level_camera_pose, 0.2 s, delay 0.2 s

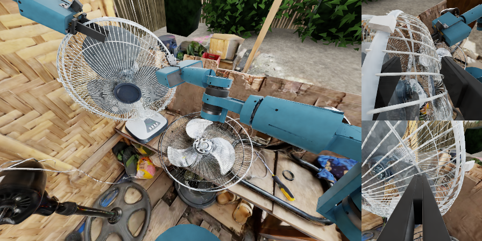R -80 246 495, -54 27 80, 83 0 56, 0. L -267 105 479, 80 59 15, 18 2 -98, 47. Camera 727, -5 76 65, 100 7 0
R480562374446527580583500556000 L433526370580559515518502402047

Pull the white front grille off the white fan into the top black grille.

L433526370580559514519499402013
